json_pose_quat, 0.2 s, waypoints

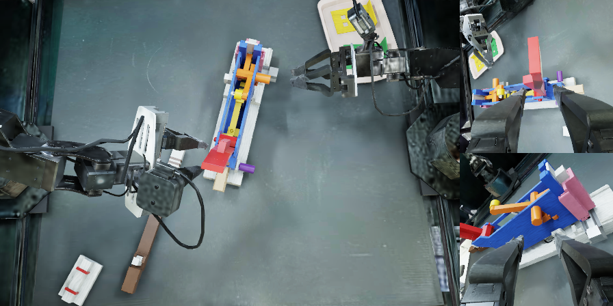R 128 -126 139, 7 97 -24, 74 -21 -64, 31. L -47 54 248, 15 -78 -61, -83 24 -50, 27. Camera -199 8 874, 24 0 -97, -4 -100 -1
{"right": {"position": [0.128, -0.126, 0.139], "rotation": [0.554, -0.728, -0.298, -0.272], "gripper": 0.031}, "left": {"position": [-0.047, 0.054, 0.248], "rotation": [0.150, 0.456, -0.774, 0.413], "gripper": 0.027}}

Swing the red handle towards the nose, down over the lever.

{"right": {"rotation": [0.555, -0.727, -0.298, -0.273]}, "left": {"position": [-0.043, 0.043, 0.242], "rotation": [0.145, 0.457, -0.772, 0.417]}}
